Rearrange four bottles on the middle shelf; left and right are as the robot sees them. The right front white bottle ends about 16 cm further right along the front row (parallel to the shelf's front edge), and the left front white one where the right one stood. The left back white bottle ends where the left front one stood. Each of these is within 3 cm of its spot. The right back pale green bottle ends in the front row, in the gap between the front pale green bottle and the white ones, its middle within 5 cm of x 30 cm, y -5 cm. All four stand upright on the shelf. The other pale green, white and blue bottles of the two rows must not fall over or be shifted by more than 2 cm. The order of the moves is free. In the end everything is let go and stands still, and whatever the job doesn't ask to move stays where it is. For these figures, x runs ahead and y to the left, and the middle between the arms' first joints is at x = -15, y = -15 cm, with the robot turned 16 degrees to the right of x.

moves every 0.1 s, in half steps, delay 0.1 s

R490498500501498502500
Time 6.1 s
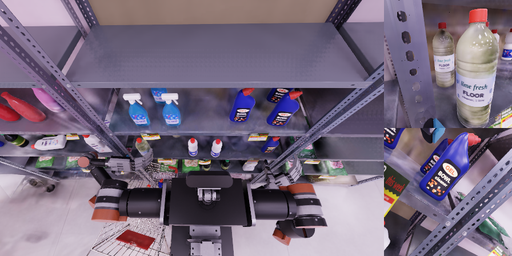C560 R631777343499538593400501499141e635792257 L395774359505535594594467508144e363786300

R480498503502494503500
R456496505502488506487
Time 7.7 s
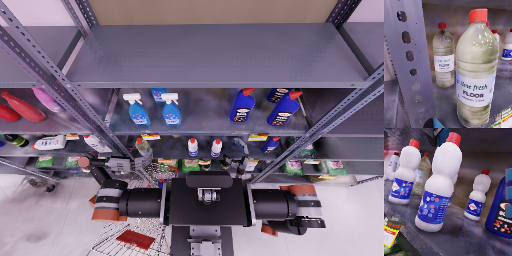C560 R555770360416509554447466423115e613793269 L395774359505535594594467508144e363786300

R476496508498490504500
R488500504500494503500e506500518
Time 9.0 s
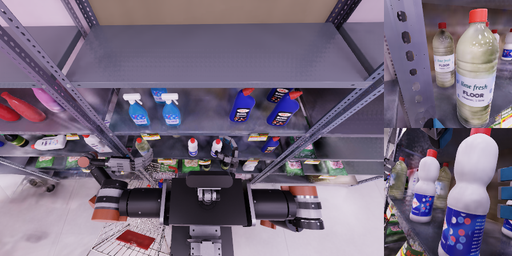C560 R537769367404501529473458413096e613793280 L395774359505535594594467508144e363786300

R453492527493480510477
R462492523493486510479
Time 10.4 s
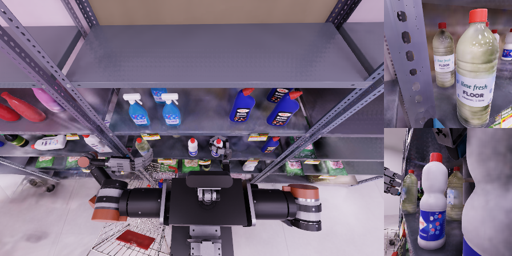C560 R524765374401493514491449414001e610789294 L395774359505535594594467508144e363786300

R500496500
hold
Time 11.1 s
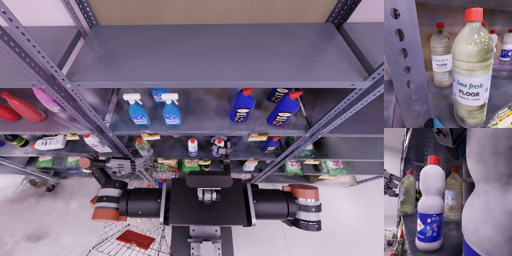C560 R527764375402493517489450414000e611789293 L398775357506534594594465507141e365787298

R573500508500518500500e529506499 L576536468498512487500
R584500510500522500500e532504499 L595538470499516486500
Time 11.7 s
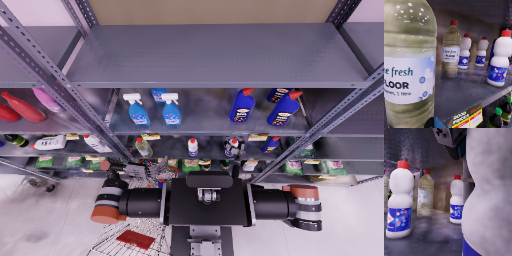C560 R553763378408492539470450419000e619791291 L427785352524530592587451493137e379794285

R551502505500514500500 L609516519507502490500
R541504505500512500500 L608512522507500492500
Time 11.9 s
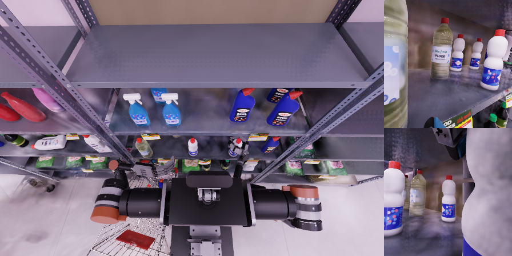C560 R559764378411492544465450421000e621792289 L439788353526526593585448491137e387796285

R531508505500508500500 L605506524510498493500
R524510502500506500500 L605502524509494496500
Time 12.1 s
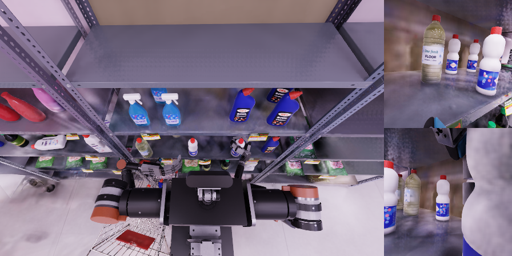C560 R563764379413492548462450422000e622792289 L450789356526523594583446489137e395797284

R516510501 L603498525508492497500
R510508500e509498508 L599496526509492498500
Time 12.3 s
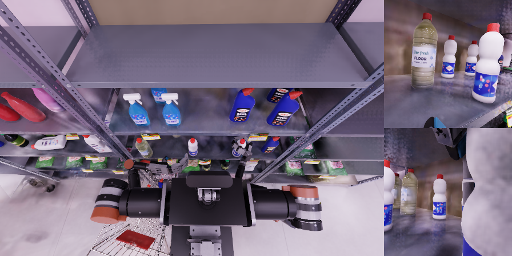C560 R565765379414492550460450423000e623792289 L461789359524519595583445490137e403797283

R506508501e507498510 L581494522507492500500
R500508500 L564492519506492501500
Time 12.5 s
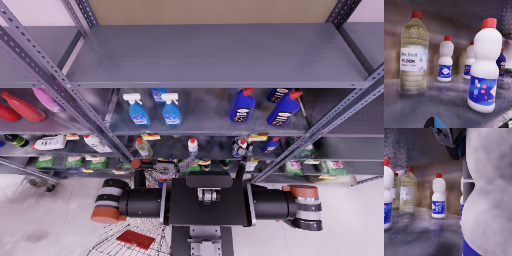C560 R566766379414492550460449423000e624792289 L471789362521516597583446491137e410796283

R500506500500502500540 L541494515504494502500
R500504500500502500540 L524496509e497500502
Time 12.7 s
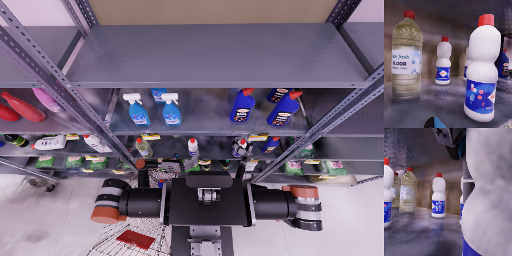C560 R566767379414492550460450423007e624792289 L477788364518514597584446492137e414795282

R499502498500500500527 L511498504e487502502
R499502498499500498505
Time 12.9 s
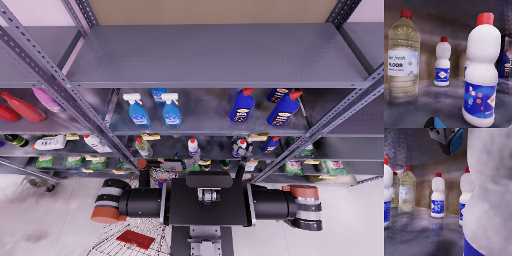C560 R566767379414492551460450424037e623792289 L479788365517514598584446493137e414795283

hold
hold
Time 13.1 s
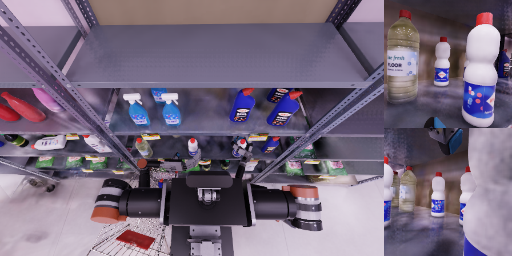C560 R566767379414493551459450424039e623792289 L479788365517514598584447493137e413795283

hold
R507500490500502500521 L509500506500498500500
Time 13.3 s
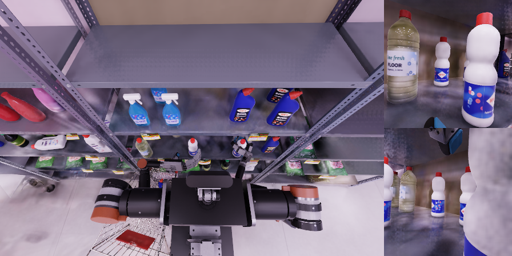C560 R566767379414493551459450424039e623792289 L479788365517514598584447493137e413795283

R514500482500504500521 L517498512501496502500
R521502472498504501536 L530494527502490503490
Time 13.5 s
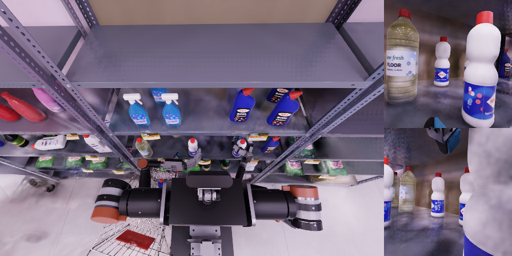C560 R567767377415492552459450424054e624792288 L481788366516514598584447493137e415795283

R525502464498506501528 L544490542501484504490
R530504453499508498539 L544484552502478506475e517492512
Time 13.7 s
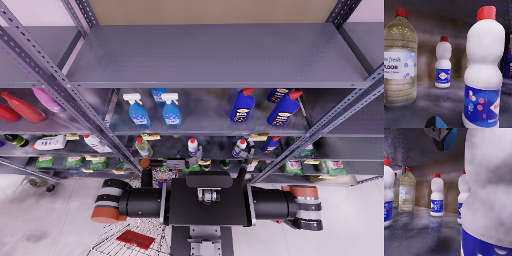C560 R570767374416492553458449425078e625793285 L484788369511513598586448497126e417794283

R532504446499508498528 L540480560503474508476e509494518
R530504426497506500532 L528484554504476509479
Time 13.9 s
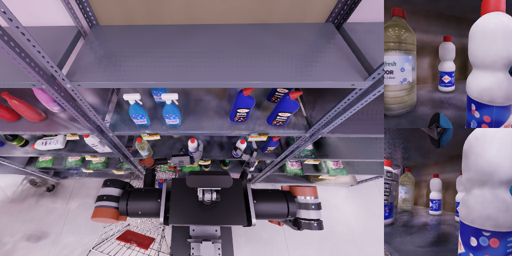C560 R573767369417493556455449427104e626793281 L489786376501513599587451505099e420793285

R527502405497504500521 L519482548506478508481
R517504395497500500510 L509484538506478505474e503496508
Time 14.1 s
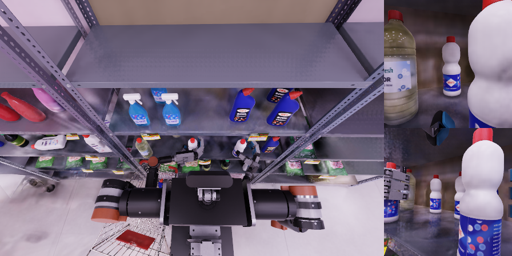C560 R576767360419493558453449428124e629794275 L491784381492511599588454512078e422792286

R509504391 L504484529506478505481e488502504
R504504408496496501494 L502492516506484505487
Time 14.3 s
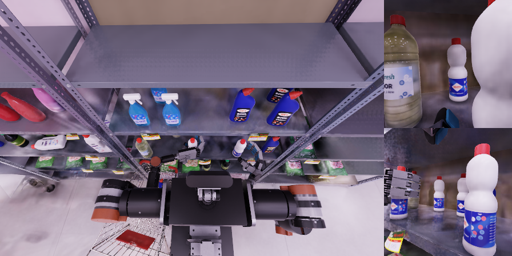C560 R578767348419493558453449428129e631793268 L492783386483509598587455519053e423792286

R498504424496496501494 L500494507505490504493
R497502450497496500494 L501498502501496502460e473506510
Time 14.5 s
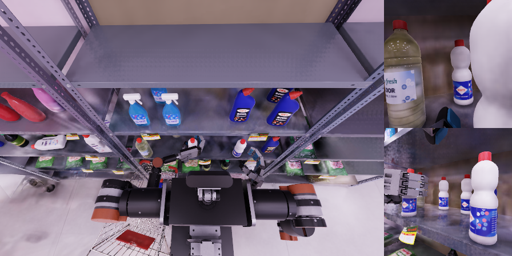C560 R578767339418494557455448428125e632793262 L492782387478506597587456523043e422792286

R497502470e506492461 L500498500500498500460e457508519
R499502486e500494470
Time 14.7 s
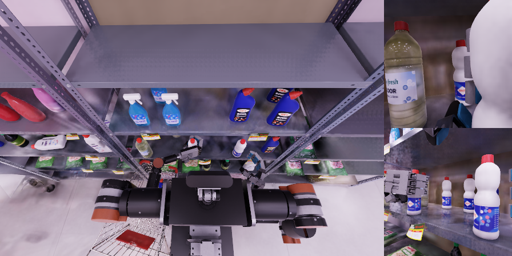C560 R578767334417494555456447428122e633792258 L492781387476506597586456524003e420792287

R500504497 L500498500
L500494500e476502518
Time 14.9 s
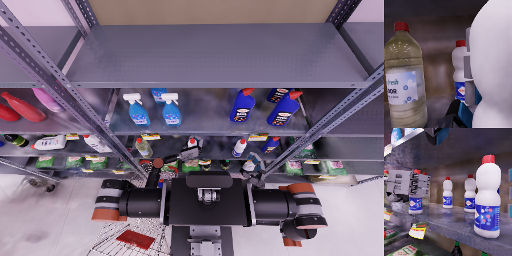C560 R577768333417494555456447428121e633791255 L492781387476506597587456524002e417793288

L500490500e470502523
L500484500
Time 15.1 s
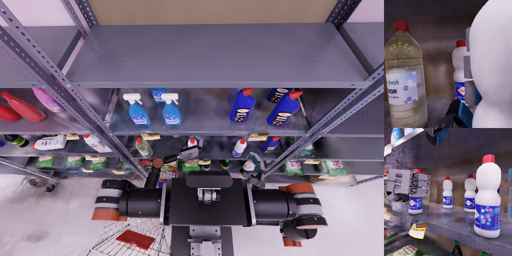C560 R577768333417494555456447428121e633791255 L492781387476506597587456524002e416793289

L500480500
L500488500
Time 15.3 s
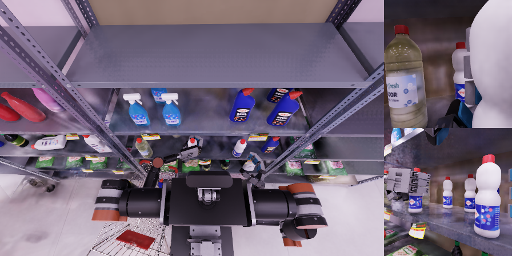C560 R577768333417494555456447428121e633791255 L492779387476506597587456524002e414793291

Re500498490 L501496502e487500510
Re500498490 Le487500510
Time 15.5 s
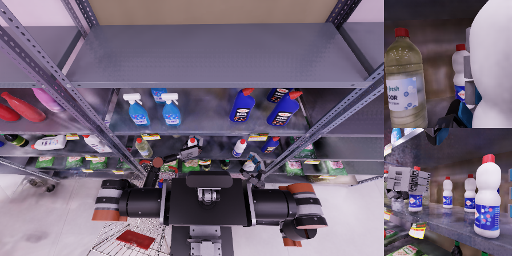C560 R577768333417494555456447428121e633791255 L492778387476506597587456524002e414793291

hold
hold
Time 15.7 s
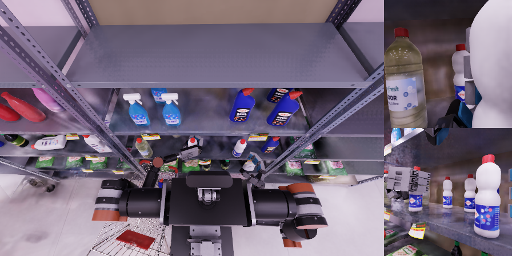C560 R577768333417494555455447428121e633791254 L492778387476506597587456524002e413793292

hold
hold
hold
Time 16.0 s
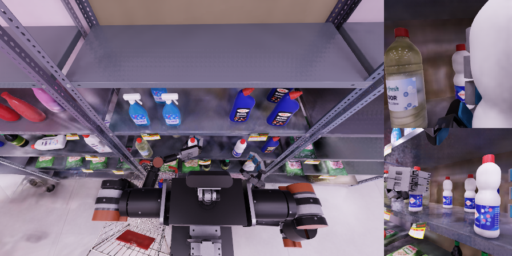C560 R577768333417494555456447428121e633791254 L492778387476506597587456524002e413793292

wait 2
L508500501
L517500502
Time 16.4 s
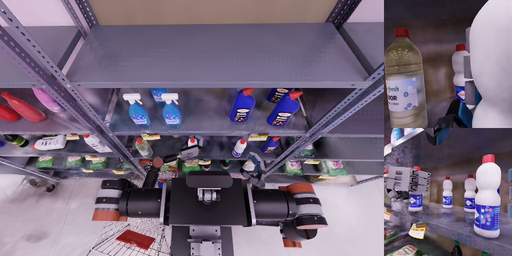C560 R577768333417494555456447428121e633791254 L492778387476506597587456524002e413792292

L540498503500498500500
L561500505e526488518
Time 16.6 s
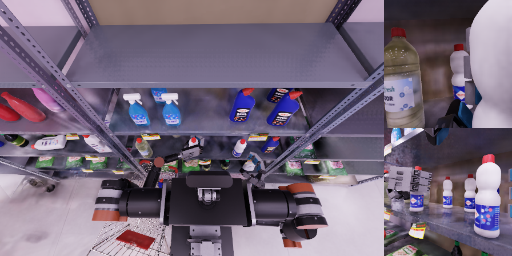C560 R577768333417494555456447428121e633791254 L495778388475506597587457525002e415792293

L583498501500508500500e519482538
L593496498503516500500
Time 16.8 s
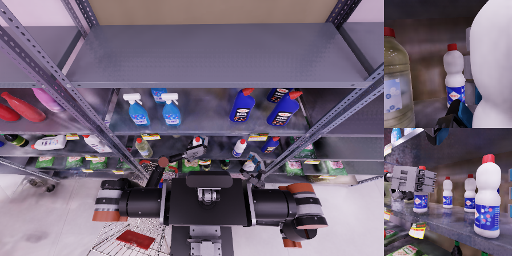C560 R577768333417494555456447428121e633791254 L502778388476506597587457524002e418790295

L598496497502524499500
L602498494499532498500
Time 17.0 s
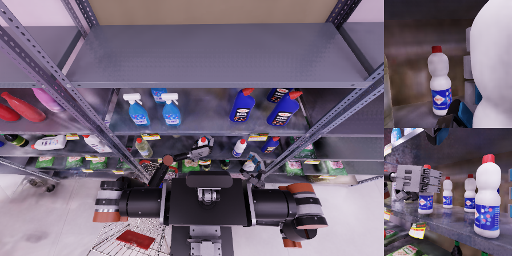C560 R577768333417494555456447428121e633791254 L513778388483505598588456517002e422788300

L591498495500532500500e520462570
L579498496500530500500e516458568
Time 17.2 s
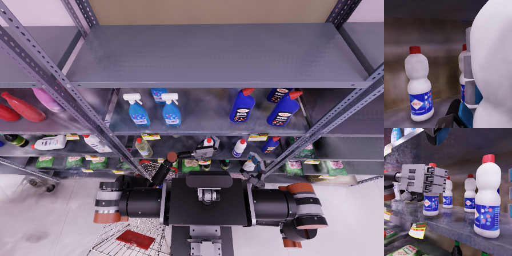C560 R577768333417494555456447428121e633791254 L523778387496505600590456506002e425784306

L562502499500524500500
L550502497498518501500
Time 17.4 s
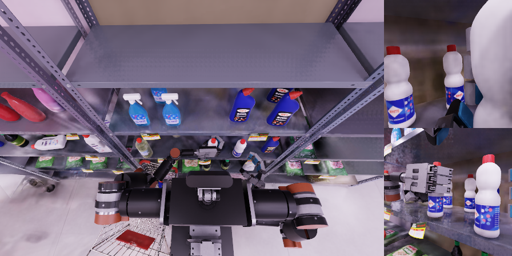C560 R577768333417494555456447428121e633791254 L531779387506505600590456497002e427780312

L539504499498514501500
L530504500500510500500
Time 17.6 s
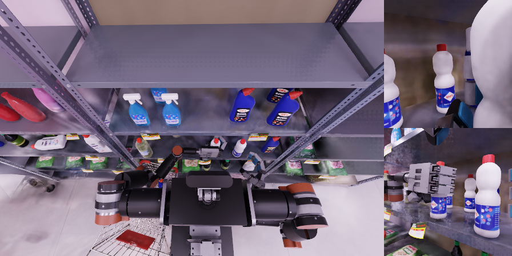C560 R577768333417494555456447428121e633791254 L536779386512505599590457491002e430777315

L519508498500506500500e497484522
L510508500e488488521
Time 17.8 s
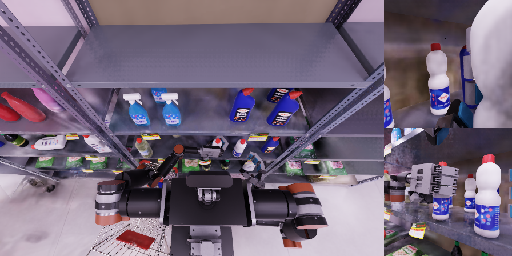C560 R577768333417494555456447428121e633791254 L539780386516506599589456488002e431775317

L503510500
L502510499
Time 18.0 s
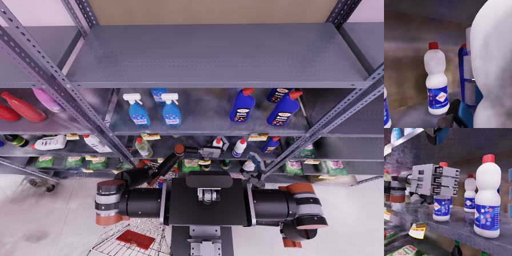C560 R577768333417494555456447428121e633791254 L540781386516505599589457488002e430774319

L500506500500502500540
L500502500500502500540
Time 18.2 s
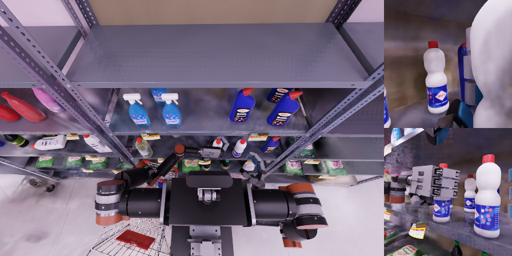C560 R577768333417494555456447428121e633791254 L540781386517505598589457487008e430774319

L500502500500500500528
L500502500500500500505e490498507
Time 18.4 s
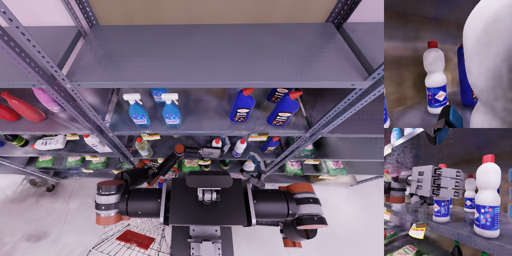C560 R577768333417494555456447428121e633791254 L540782386517505598589457487037e430774319

Le492498509
hold
